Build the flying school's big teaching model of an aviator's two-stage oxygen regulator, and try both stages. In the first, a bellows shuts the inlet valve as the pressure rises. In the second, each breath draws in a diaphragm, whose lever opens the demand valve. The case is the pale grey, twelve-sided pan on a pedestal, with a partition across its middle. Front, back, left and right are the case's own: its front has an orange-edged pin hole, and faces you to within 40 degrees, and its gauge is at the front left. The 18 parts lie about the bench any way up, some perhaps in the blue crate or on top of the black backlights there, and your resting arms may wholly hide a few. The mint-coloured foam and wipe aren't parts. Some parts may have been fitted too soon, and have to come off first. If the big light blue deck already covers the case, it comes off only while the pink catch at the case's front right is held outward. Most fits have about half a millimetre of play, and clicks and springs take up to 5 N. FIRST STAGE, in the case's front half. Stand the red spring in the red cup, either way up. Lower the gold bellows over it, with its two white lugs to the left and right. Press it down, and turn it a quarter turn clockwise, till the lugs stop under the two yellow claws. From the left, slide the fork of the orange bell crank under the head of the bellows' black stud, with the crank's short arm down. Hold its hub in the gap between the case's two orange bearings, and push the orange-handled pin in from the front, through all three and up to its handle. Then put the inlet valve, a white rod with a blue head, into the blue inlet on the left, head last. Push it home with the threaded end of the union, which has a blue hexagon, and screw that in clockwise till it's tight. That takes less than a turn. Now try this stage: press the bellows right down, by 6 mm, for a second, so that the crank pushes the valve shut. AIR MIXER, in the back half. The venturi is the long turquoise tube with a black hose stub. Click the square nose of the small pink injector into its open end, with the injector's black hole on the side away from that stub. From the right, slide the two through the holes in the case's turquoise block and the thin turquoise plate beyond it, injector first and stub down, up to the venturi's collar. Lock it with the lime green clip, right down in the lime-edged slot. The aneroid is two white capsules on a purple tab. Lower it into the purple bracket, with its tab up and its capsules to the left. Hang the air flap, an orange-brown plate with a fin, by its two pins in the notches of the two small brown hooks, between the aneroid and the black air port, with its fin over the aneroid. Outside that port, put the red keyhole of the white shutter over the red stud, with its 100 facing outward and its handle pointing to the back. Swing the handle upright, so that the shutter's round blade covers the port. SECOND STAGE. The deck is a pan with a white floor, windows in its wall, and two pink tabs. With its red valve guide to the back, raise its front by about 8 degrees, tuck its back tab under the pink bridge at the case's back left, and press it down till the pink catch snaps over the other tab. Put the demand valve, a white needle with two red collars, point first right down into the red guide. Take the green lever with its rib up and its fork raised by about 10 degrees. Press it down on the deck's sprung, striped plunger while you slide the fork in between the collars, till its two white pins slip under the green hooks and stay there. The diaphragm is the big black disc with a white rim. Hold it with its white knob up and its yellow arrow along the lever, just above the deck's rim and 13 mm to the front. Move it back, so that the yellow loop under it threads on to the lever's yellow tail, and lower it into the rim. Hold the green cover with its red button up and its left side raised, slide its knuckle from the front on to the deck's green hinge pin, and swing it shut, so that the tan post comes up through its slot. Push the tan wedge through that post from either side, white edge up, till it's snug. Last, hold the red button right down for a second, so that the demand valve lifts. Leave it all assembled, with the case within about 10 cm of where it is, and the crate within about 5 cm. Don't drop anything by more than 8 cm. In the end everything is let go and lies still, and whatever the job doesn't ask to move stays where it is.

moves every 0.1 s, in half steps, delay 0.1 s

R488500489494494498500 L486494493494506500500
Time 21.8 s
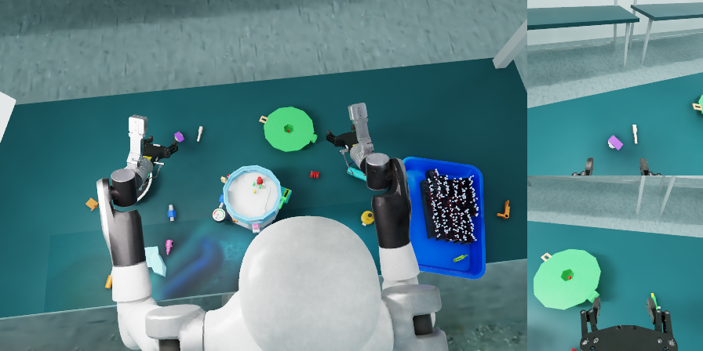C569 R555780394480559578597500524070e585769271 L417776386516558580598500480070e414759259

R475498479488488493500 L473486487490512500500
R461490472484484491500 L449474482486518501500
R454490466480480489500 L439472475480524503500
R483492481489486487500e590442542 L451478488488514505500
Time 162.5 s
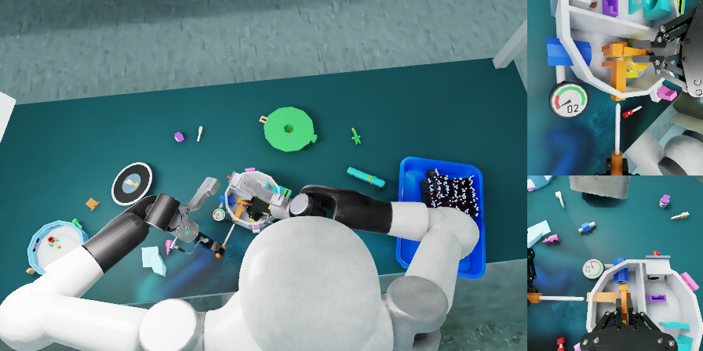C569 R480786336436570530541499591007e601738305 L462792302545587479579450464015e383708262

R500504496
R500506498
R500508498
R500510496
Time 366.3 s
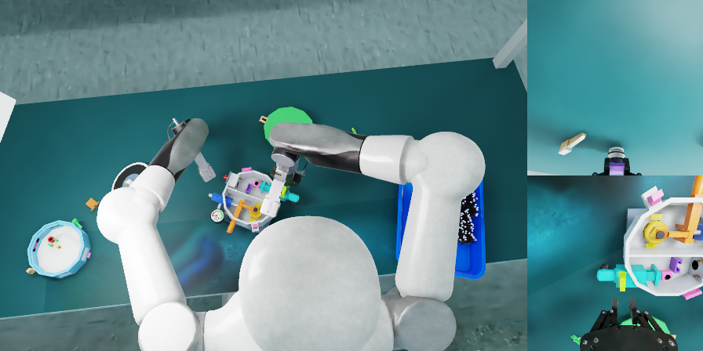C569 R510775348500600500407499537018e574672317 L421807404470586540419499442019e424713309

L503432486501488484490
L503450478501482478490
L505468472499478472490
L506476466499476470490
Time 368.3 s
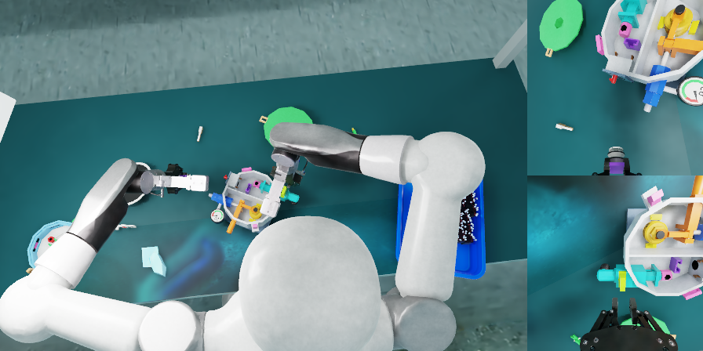C569 R510775348500600500407499537018e574672317 L432788359528589536496539408020e384706266

L509502442499484480490
L513502435497480476490
L507504446497486484490
L507506444497486482490
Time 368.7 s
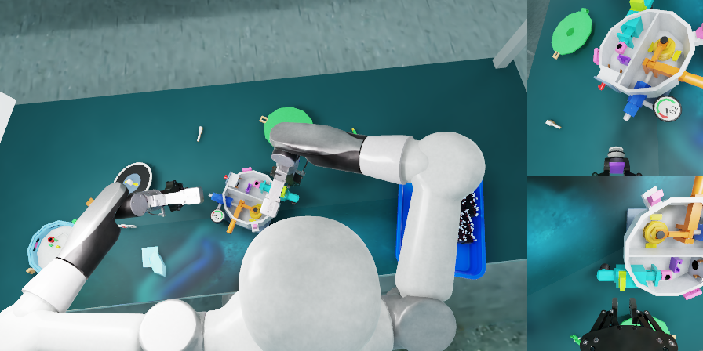C569 R510775348500600500407499537018e574672317 L435788345538583540516537408020e381704251

L515506435497480474490
L504510450497486484490
L506510454497486482490
L513508447499480472490
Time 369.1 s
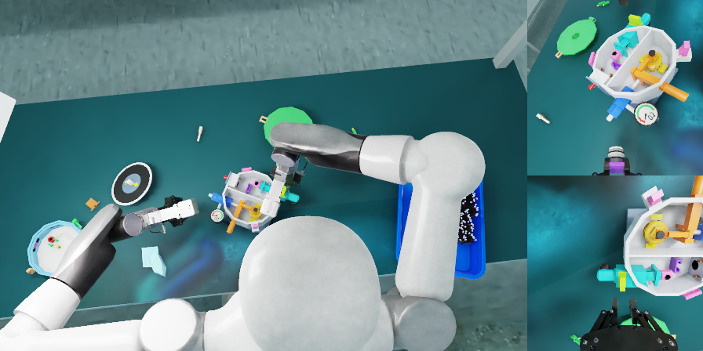C569 R510775348500600500407499537018e574672317 L437788335545578544531533411020e381700241

L507516436495476472490
L507518440495476472490
L508520448497476470490
L506524452495476470490
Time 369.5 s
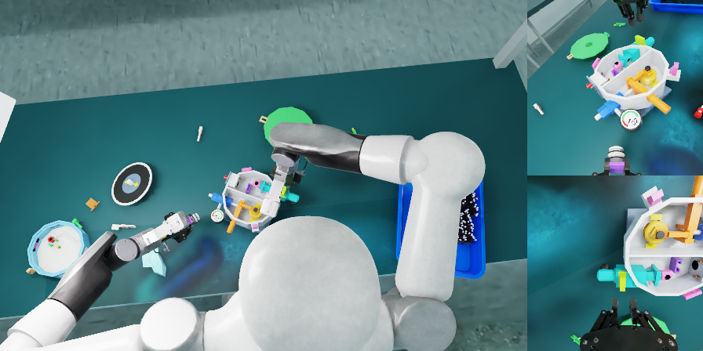C569 R510775348500600500407499537018e574672317 L439790325553567552552523418020e382697234

L506524456495476470490
L502526460495476472490
L502532464495480474490
L503534470495484478490
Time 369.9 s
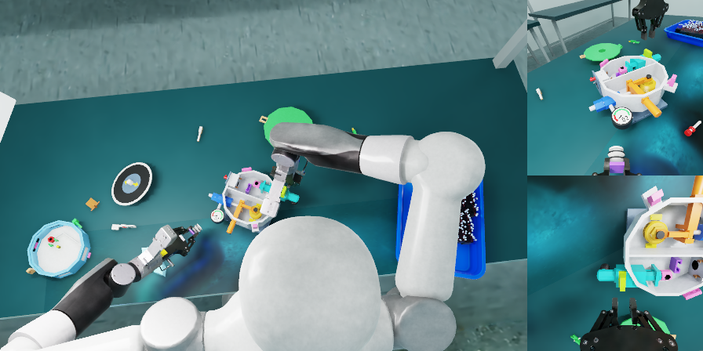C569 R510775348500600500407499537018e574672317 L441794317557555561569509428020e382696233

L505528474497488484490
L503524484498494492490
L500524492
L500520498
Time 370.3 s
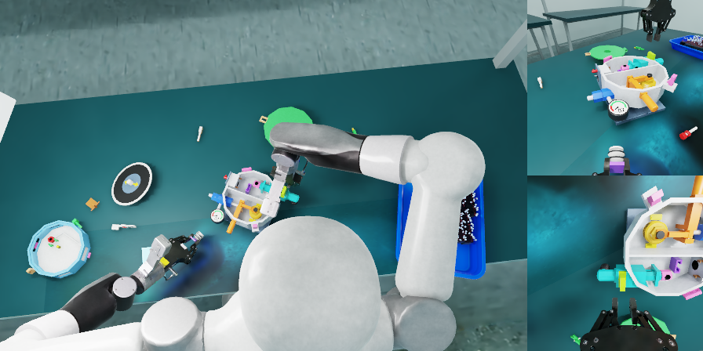C569 R510775348500600500407499537018e574672317 L441799313558550564574501433020e381699237

L500518498498498498490
L500516498
L500516498
L500516498
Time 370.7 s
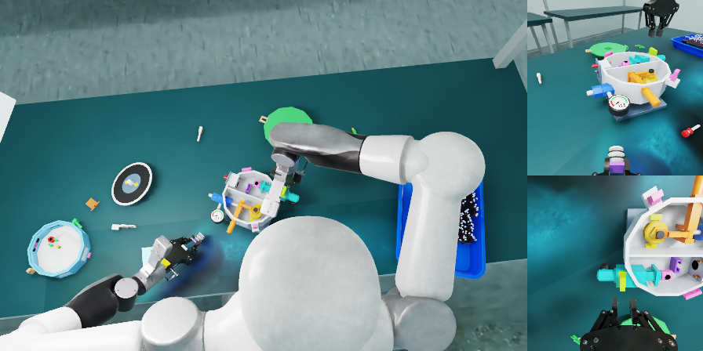C569 R510775348500600500407499537018e574672317 L441803313558550565575500434020e381701240

L500510498
L500504498
hold
hold
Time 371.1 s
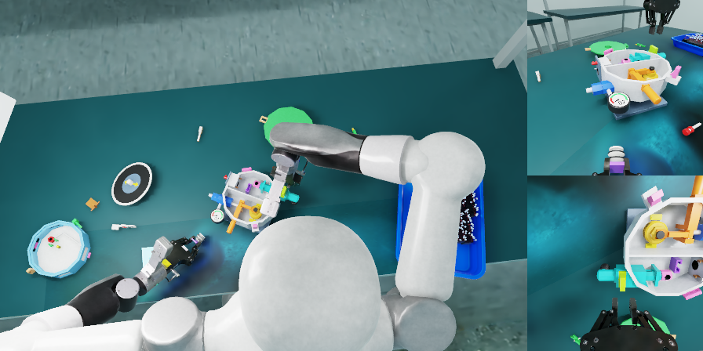C569 R510775348500600500407499537018e574672317 L441804313558550564575500434020e381702241

L500506500
L500512500
L500514500
L500514498
L500514498
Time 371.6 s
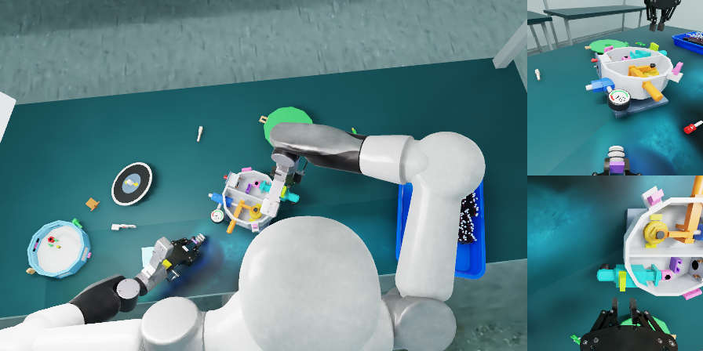C569 R510775348500600500407499537018e574672317 L441806313558550565575500434020e381703243

L500512498
L502510500
L500510500
L500512500
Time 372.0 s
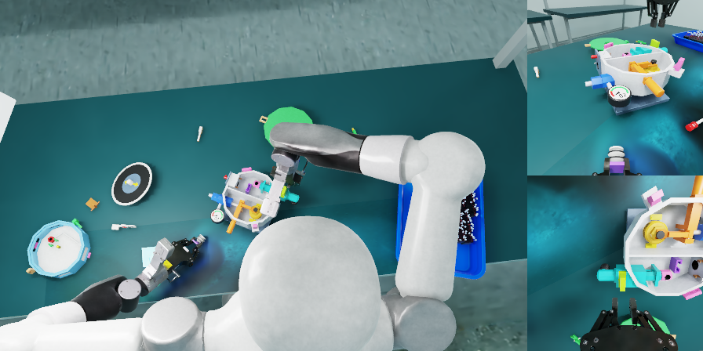C569 R510775348500600500407499537018e574672317 L441809313558550565575500434020e381705244

L500512500
L502508500
L500506498
L500500500
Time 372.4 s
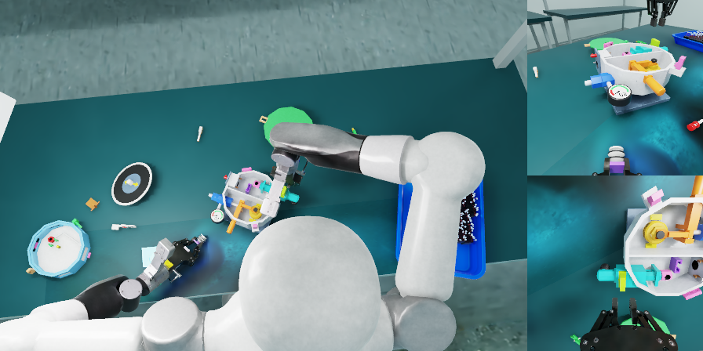C569 R510775348500600500407499537018e574672317 L442810314558549565575500433020e381706246

L500500500500500500490
L500498500
hold
L500500500500500500514
L500500500500500500514
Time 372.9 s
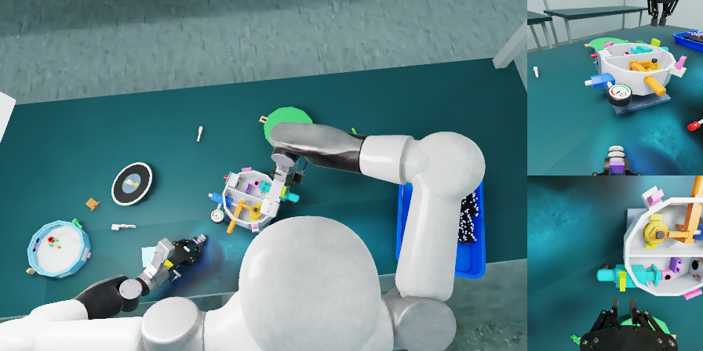C569 R510775348500600500407499537018e574672317 L442810314558550565575500434020e381706246

L500500500500500500512
hold
hold
hold
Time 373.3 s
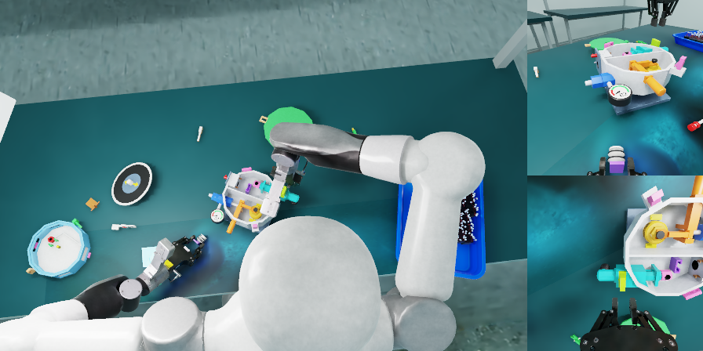C569 R510775348500600500407499537018e574672317 L442810314558550565575500434033e381706245

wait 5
L489490485
L477480473
L473460471500502500500
L477444475502504498500
L484456495508516494490
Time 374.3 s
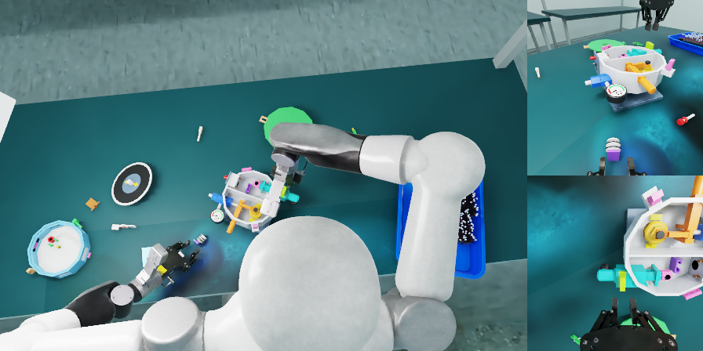C569 R510775348500600500407499537018e574672317 L438804308559549564574499432033e381702240

L496476506513528489490
L497488512515532489493
L498492510515532489500
L497494512515532489500
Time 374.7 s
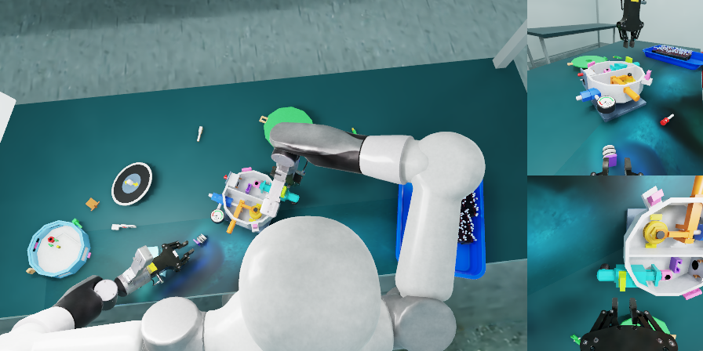C569 R510775348500600500407499537018e574672317 L438799308575539554558500419023e381702241

L500496510514532491500
L502494510512534493500
L502494510512534495500
L499492514514534499500
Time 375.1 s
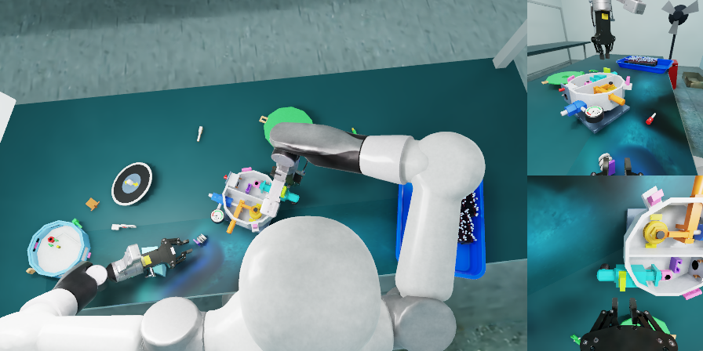C569 R510775348500600500407499537018e574672317 L438797308589528536537504407023e382709250

L499494512512536503500
L499492514512536505500
L501490514512534507500e507520522
L501490514512532511500e507514516
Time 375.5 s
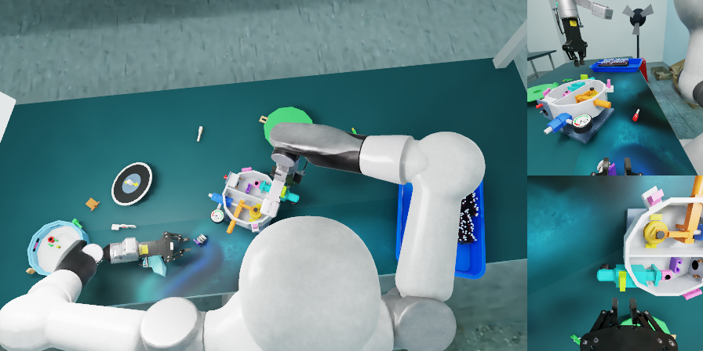C569 R510775348500600500407499537018e574672317 L438796309595528513510512401023e383713258

L500494510511532513500
L499492512511532515500
L501490514511532517500
L501488514511532517500
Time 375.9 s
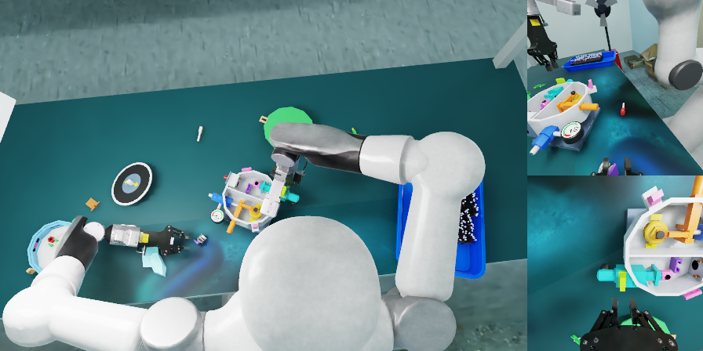C569 R510775348500600500407499537018e574672317 L438795310592538492484518403023e384714262

L501488514511530519500
L501488514511528521500
L503488512509528522500
L503488512509526524500
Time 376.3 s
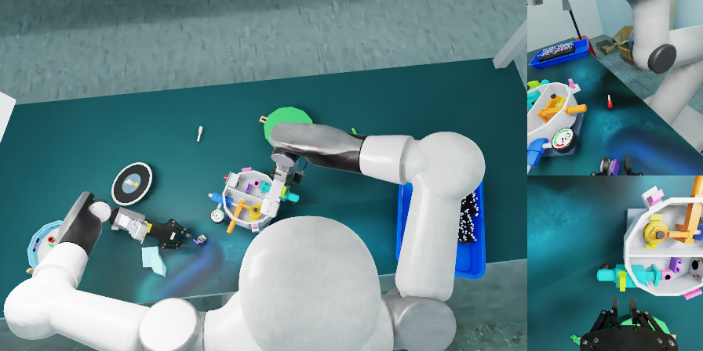C569 R510775348500600500407499537018e574672317 L437794311582552476461520410023e385712266

L503486512509524526500
L501484512509520528500
L503484514509518530500e499464512
L501488512508514532500e499462512
